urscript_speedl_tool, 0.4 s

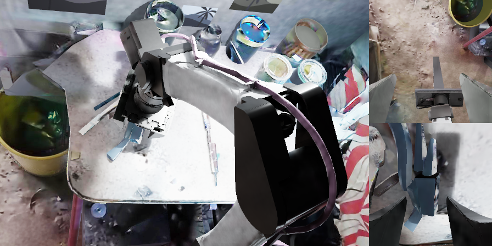R 104 693 299, 4 98 17, 97 0 -24, 54. L -299 396 244, -6 89 46, 99 1 12, 87. Camera 711, 26 88 41, 96 -28 0

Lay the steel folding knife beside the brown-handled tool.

speedl(in_tool([0.000, 0.000, 0.000, 0.00, 0.00, 0.00]), a=5) # right
rq_move(94) # right
speedl(in_tool([0.000, 0.000, 0.000, 0.00, 0.00, 0.00]), a=5) # left
rq_move(0) # left
